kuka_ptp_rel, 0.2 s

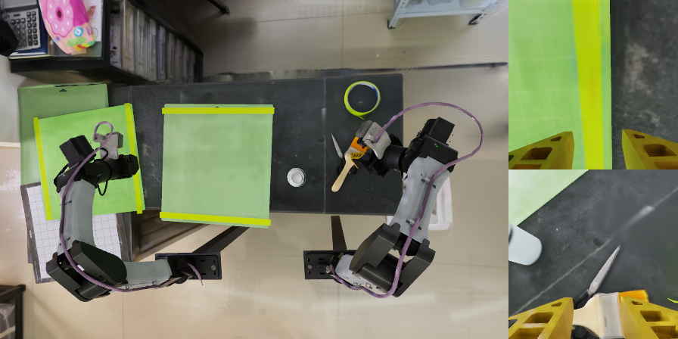R joints -33 110 74 -68 -48 -86, 317 -289 92, 26 71 -65, 77 -56 -30, 32. L joints 27 105 70 -47 4 23, 325 380 50, 16 0 -99, 6 -100 1, 32. Camera 289 -211 1055, -1 20 -98, -6 -98 -20

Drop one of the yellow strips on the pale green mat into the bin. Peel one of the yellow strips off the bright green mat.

R: PTP_REL {A1 5.50, A2 0.75, A3 1.79, A4 0.55, A5 0.99, A6 1.42}
R: GRIP(29.6)
L: GRIP(30.8)
